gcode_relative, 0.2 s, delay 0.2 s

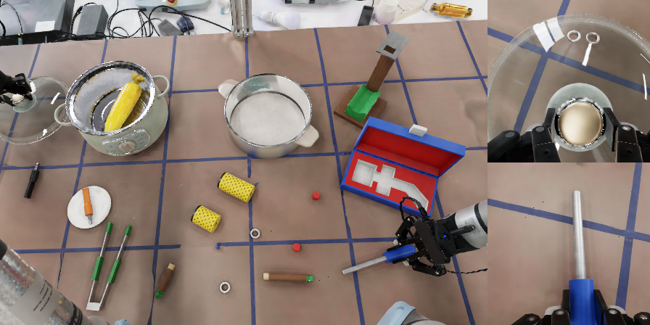R 273 -340 23, -14 48 -87, 96 27 0, 24. L 730 654 80, 23 9 -97, 36 -93 0, 47. Camera 174 -15 800, 41 3 -91, -2 -100 -5

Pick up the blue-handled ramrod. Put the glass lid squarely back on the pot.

T1 G91 G1 X0.0 Y0.0 Z0.0 A0.0 B0.0 C0.0 S0.0
T2 G91 G1 X-3.3 Y-20.5 Z40.5 A-0.2 B0.0 C-2.5 S6.0
